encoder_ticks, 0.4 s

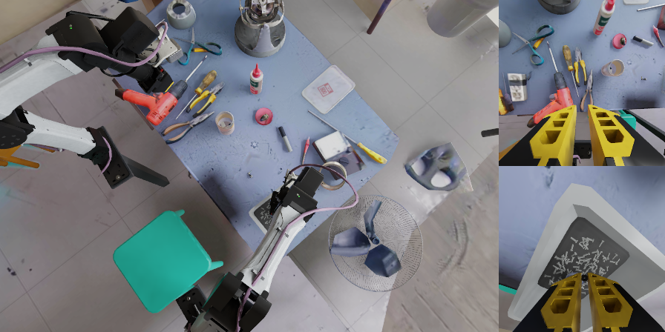R joints 21 124 100 -66 0 -20, 389 -161 51, 0 0 -100, 65 -76 0, 8. L joints -2 79 83 -72 1 -9, 298 296 233, 37 -3 -93, 11 -99 8, 15. Camera 279 -132 903, 11 16 -98, 83 -56 0
2285,3462,3186,1302,2047,1825,8,2025,2948,2994,1226,2063,1942,15

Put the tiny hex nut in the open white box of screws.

2282,3470,3189,1298,2044,1819,3,2025,2948,2994,1226,2063,1942,15
